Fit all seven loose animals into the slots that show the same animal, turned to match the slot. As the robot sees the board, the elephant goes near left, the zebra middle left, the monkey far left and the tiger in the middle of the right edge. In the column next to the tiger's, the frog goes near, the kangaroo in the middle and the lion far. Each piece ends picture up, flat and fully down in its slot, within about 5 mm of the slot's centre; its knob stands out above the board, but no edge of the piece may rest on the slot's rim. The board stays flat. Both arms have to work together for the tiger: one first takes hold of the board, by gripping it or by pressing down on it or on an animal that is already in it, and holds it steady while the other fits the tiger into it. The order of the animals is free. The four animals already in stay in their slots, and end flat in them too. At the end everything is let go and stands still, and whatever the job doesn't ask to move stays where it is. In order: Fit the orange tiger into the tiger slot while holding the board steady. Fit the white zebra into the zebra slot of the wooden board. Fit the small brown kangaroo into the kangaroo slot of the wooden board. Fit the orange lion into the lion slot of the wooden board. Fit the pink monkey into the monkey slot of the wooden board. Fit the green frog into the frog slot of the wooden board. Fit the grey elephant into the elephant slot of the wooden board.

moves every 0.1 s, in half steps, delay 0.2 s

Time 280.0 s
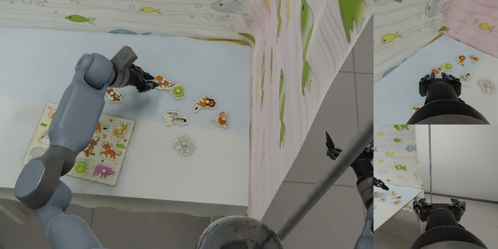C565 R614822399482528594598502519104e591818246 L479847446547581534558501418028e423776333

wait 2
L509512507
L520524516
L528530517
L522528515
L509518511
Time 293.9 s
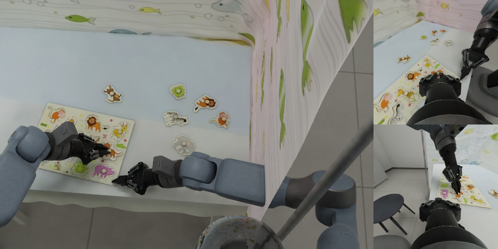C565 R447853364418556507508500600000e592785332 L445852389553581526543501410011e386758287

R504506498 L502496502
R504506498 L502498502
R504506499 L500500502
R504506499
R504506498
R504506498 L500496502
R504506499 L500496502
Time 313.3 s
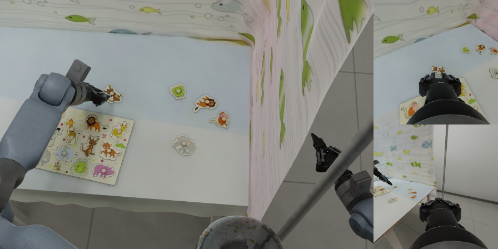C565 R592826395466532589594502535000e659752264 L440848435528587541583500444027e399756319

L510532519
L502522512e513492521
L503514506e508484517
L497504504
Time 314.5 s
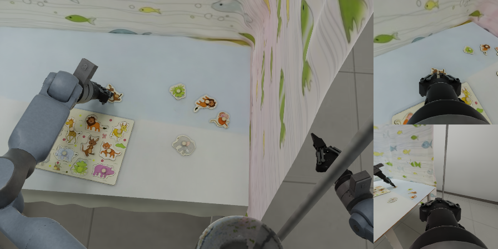C565 R592826395466532589594502535000e659752264 L443854439528587541582500443011e404756325

L500488500
L500474500
L496456484502520500490
L494446469502538500490
L474462435500552500490
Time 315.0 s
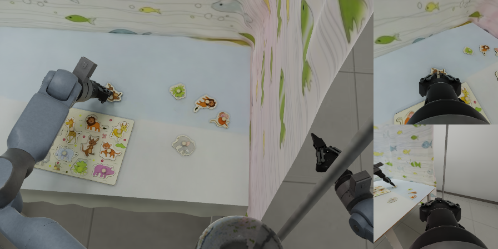C565 R592826395466532589594502535000e659752264 L443851439529587540581500441011e403755324

L470482409500560500490e470460472
L456500395498560502490
L460500394500562502490
L465500398500562500490
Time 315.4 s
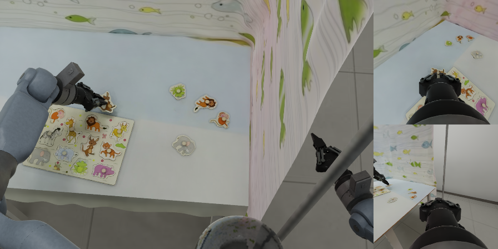C565 R592826395466532589594502535000e659752264 L439845424543586526552500414011e398748320

L461502396498560500490
L465504412500552502490
L468506425500546502490
L482518450500532500490
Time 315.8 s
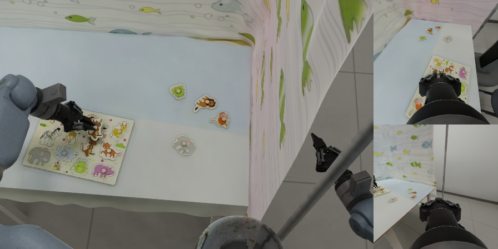C565 R592826395466532589594502535000e659752264 L433845403550587505509500400011e395745316

L489526473500518500490e504516503
L494526487498508500490
L498518496
L498508500
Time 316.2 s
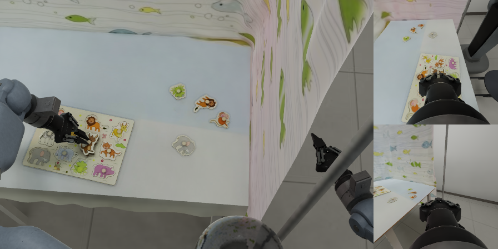C565 R592826395466532589594502535000e659752264 L430848394550587495489501401011e395746315

hold
hold
hold
L500506502500498500490
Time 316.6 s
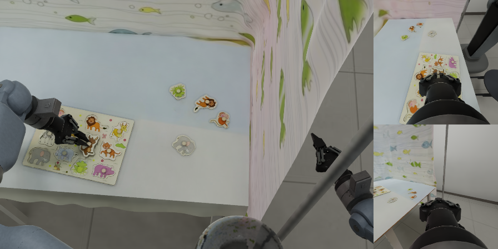C565 R592826395466532589594502535000e659752264 L429850394549587494488500401011e395747316

L501512504
L500512502
L500508500
L498504500
hold
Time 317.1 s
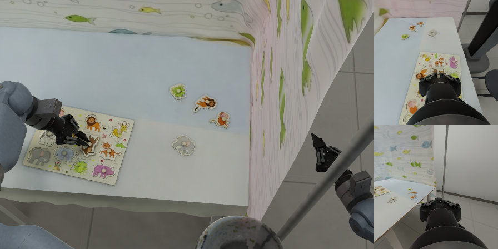C565 R592826395466532589594502535000e659752264 L429852394550587495489500401011e396748316

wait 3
L502504498
L502506498
L502504500
hold
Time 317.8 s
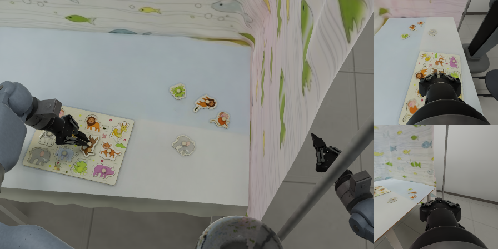C565 R592826395466532589594502535000e659752264 L429852394550587495489500401011e396748317

L500502498
hold
L498502498
L496502499
L498504498
L500504498
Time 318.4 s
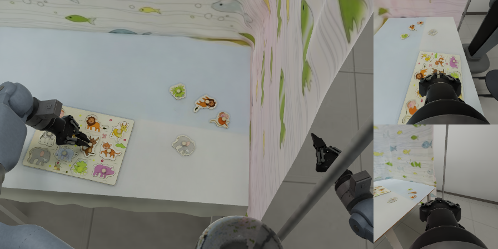C565 R592826395466532589594502535000e659752264 L430853394550587495489500401011e396748317

L498504498e500490502
L498504498e500490502
L498504498
L498504498
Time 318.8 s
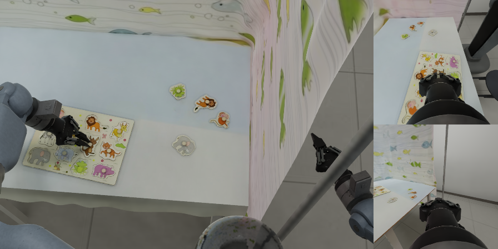C565 R592826395466532589594502535000e659752264 L430853394550586495489500401011e396747317

L498504498
L498504498
L498504498
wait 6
L498502498
hold
L496502499
L496502499
L496502499
L496502499
L496504499
L496506499
L496506499
L496504499
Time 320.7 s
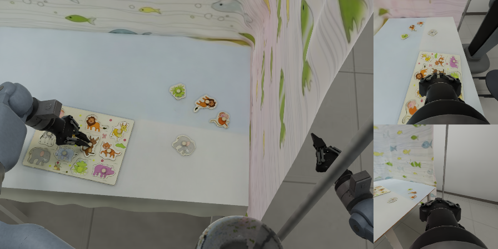C565 R592826395466532589594502535000e659752264 L430853394550586495489501401011e396747317

L498504498
L498504496
L498504496
L496504499
L496504499
L498504498
L498504496
L498504496
L496504499
L496504499
L498504496
L498498496
L498492498
L498490498
L500488500
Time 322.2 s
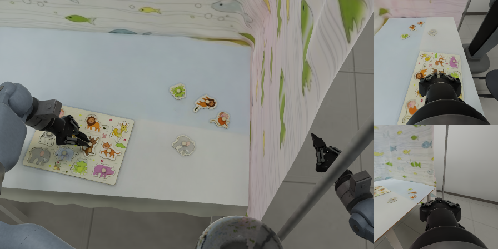C565 R592826395466532589594502535000e659752264 L429853394550587495489500401011e396747317

L500492502
L500498502
L500500502
L500502502
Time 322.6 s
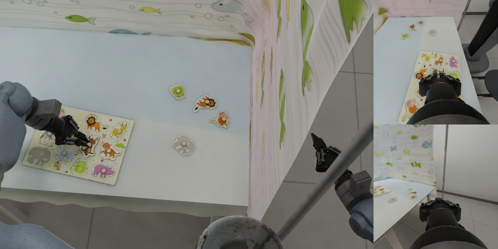C565 R592826395466532589594502535000e659752264 L429852394549587495489500401011e396747317

hold
hold
hold
hold
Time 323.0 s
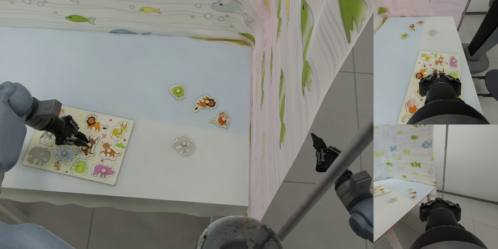C565 R592826395466532589594502535000e659752264 L429852394549587495489500401011e396747317

L502500502
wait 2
L502502502
L502502500
L501502496
L499500496
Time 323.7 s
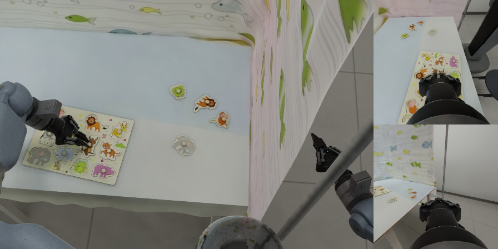C565 R592826395466532589594502535000e659752264 L429853394549587495489500401011e396747317

L496500499
L498502500
L500504500
hold
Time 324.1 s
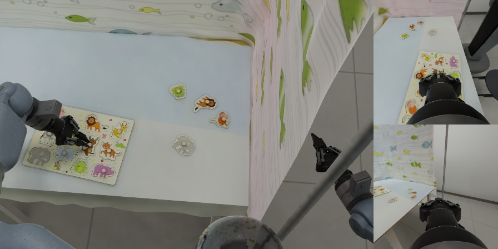C565 R592826395466532589594502535000e659752264 L429853394550587495489500401011e396747317

Le500490502
Le500490502
hold
hold
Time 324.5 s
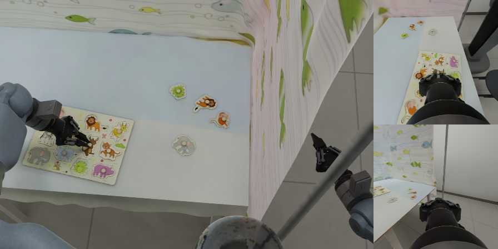C565 R592826395466532589594502535000e659752264 L429853394550587495489500401011e396746318

hold
hold
L500502500
L500500500500500500517
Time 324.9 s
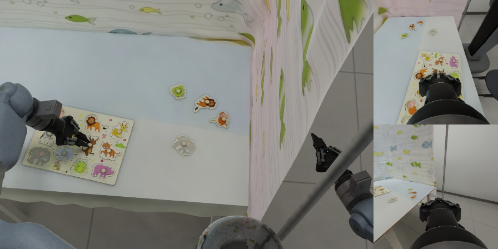C565 R592826395466532589594502535000e659752264 L429853394550587495489500401011e396746318

L500498500500500500517
L500496500500500500514
L500492500500500500505
L502474500
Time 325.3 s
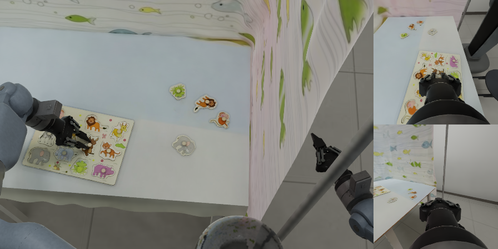C565 R592826395466532589594502535000e659752264 L429853394549587495489500401024e396746318

L502458500
L538458517502498500500
L575464535
L613478546502498498500
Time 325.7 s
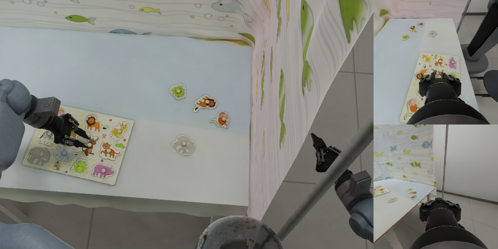C565 R592826395466532589594502535000e659752264 L430848394549587495490500400027e396744318

L628490554
L632496554500498498500
L632494556500496500500
L628494558
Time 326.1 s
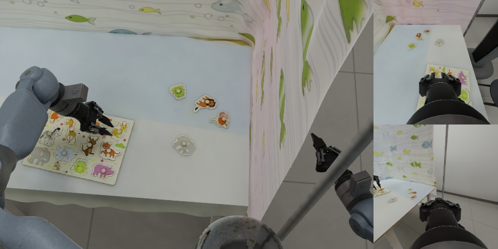C565 R592826395466532589594502535000e659752264 L451845404549587496493500400027e401744324

L626494557502496498500
L622496559502494498500e565526554
L620498557
L624500559500494500500
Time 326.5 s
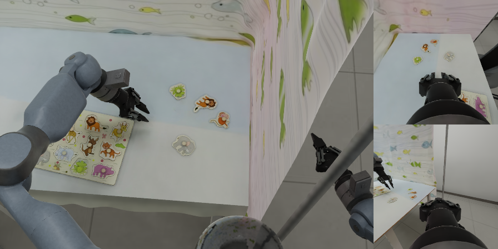C565 R592826395466532589594502535000e659752264 L477845415549587498496500400027e413746337

L622498559500494500500
L604500553500494500500
L587502547
L557512533e559526519
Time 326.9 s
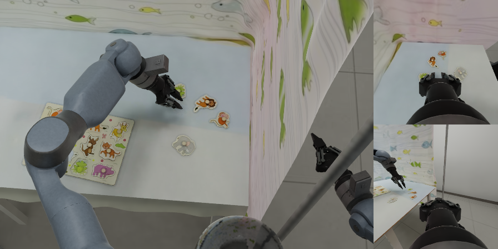C565 R592826395466532589594502535000e659752264 L503845426549587499498500400027e430751347

L541520519e541528509
L515518508
L502506504
L497496504
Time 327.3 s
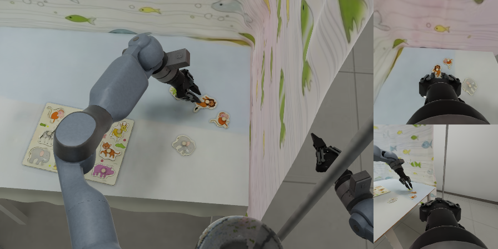C565 R592826395466532589594502535000e659752264 L515847431549587500500500400027e443755352

L496496502
L498498502
L498498502
hold
hold
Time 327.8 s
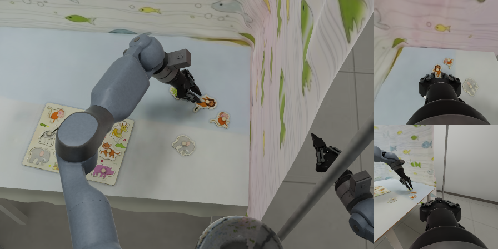C565 R592826395466532589594502535000e659752264 L515848432549587500500500400027e444756352

L512512502
L525524503
L530532500
L524532499
L512522502
L506514501
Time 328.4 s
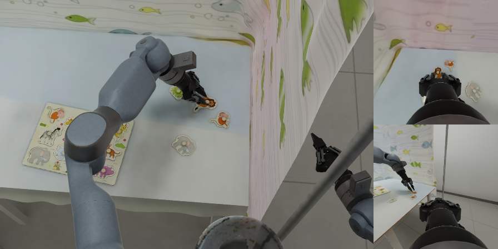C565 R592826395466532589594502535000e659752264 L519851432550587500500500400027e448757353

L502508500
L500506498
L500504498500498500474
L500504498500498500474
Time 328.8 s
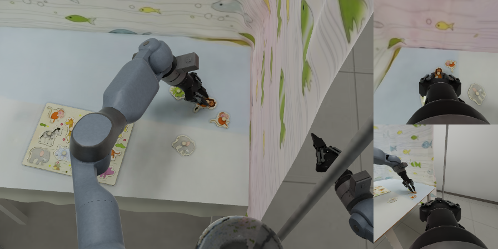C565 R592826395466532589594502535000e659752264 L521853433550587500500500400027e450759353

L501504496500500500483
L504502498500500500490
L502502498500500500490
L500502498500500500490
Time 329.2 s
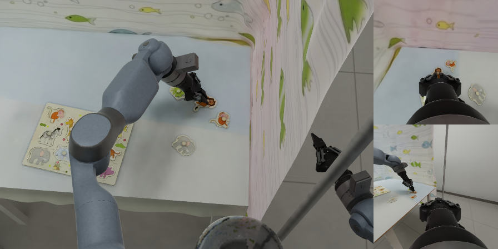C565 R592826395466532589594502535000e659752264 L521854433550587501501501400011e450759353

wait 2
L500488498
L500474498500498500490
L486452500500478500490
L474436501502458498490
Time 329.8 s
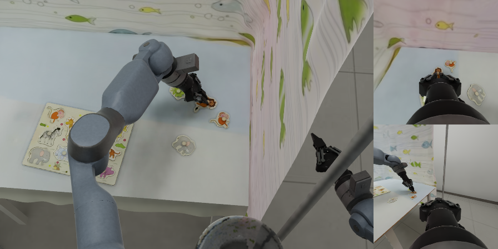C565 R592826395466532589594502535000e659752264 L520853432549587501501500400011e447758352

L442450485502446498490
L426470471502440498490
L411490463500438498490
L415492462500438498490
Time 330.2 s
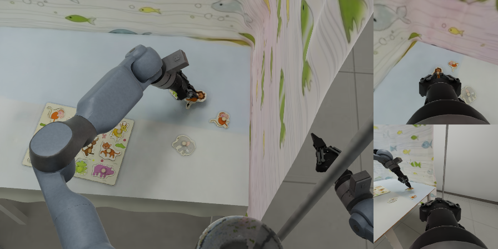C565 R592826395466532589594502535000e659752264 L506845432544587522542501409011e426754343

L403492468500436502490e424432453
L399492470500436502490
L399496468500436502490
L405496470502434500490
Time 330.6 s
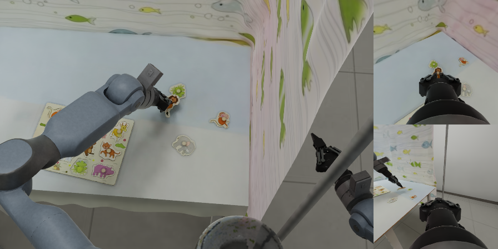C565 R592826395466532589594502535000e659752264 L487844427532587538577500436011e409749332

L406494472502434498490
L404494472500434498490e473490465
L400494476500432500490e481490474
L397494479502434502490
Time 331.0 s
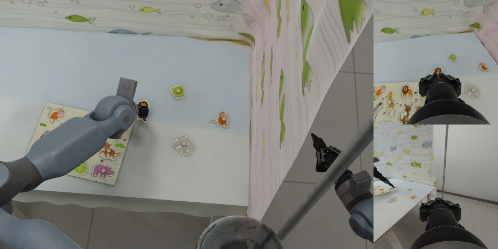C565 R592826395466532589594502535000e659752264 L466844421509587548598500480011e400751321

L396496477502434500490
L394496477500432500490
L411498483500440500490
L422504488502448500490
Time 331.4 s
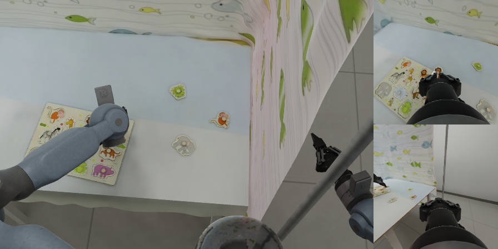C565 R592826395466532589594502535000e659752264 L441844414482587546593501536011e397751317

L447516493502464500490e504520499
L469526498500478500490e508522503
L488524502500490500490
L493514505
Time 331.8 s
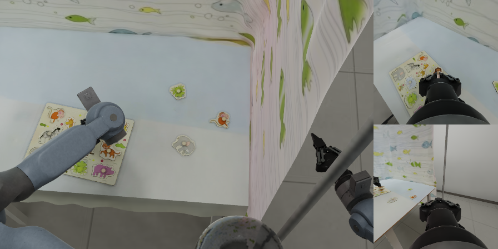C565 R592826395466532589594502535000e659752264 L431847412471587540581501558011e397753316

L497504506
L497500504
L497496504
L497496504
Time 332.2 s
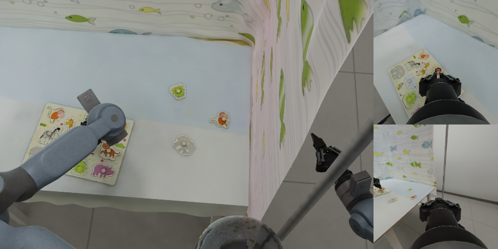C565 R592826395466532589594502535000e659752264 L430850412470587539580501560011e398755317

L497496504
L497496504
L499496504
L498498502
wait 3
L500506500
L502512498
L501514496
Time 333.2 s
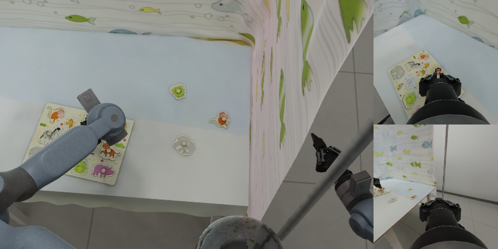C565 R592826395466532589594502535000e659752264 L429850412470587540580500561011e398755317

L503512496
L502506498
L502504500
hold
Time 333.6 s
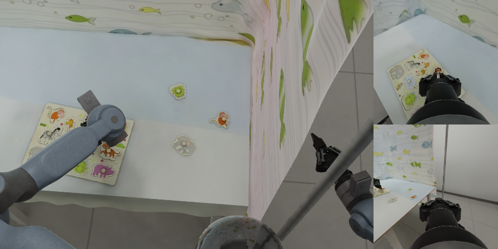C565 R592826395466532589594502535000e659752264 L429851412469587539579500561011e398756317

L502502498
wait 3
L502502500
L504506499
L504504499
hold
L500502498
L499502496
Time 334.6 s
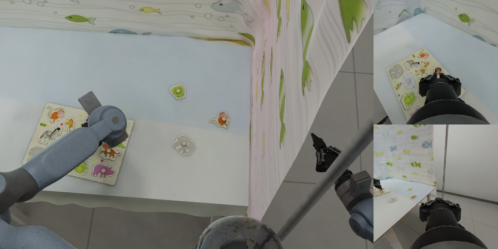C565 R592826395466532589594502535000e659752264 L430852412469587539580501561011e398756317

L498502498
L496502501
L498504500
L500506500
L500504498
L500504498
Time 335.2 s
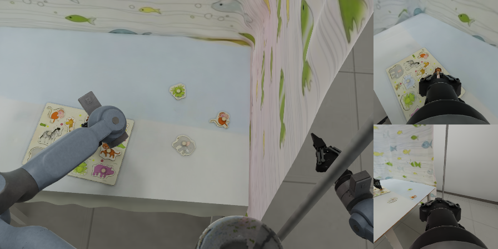C565 R592826395466532589594502535000e659752264 L430852412470587540580500560011e398756317

L500504498
L500504498
L500504498
L500504498
L500504498
L500504498
L500504498
L500504498
L499504496
L499504496
L500504498
L499502496500502500490
L498502496
L499502496
L497502494
L497502494
L497502494
L499504496
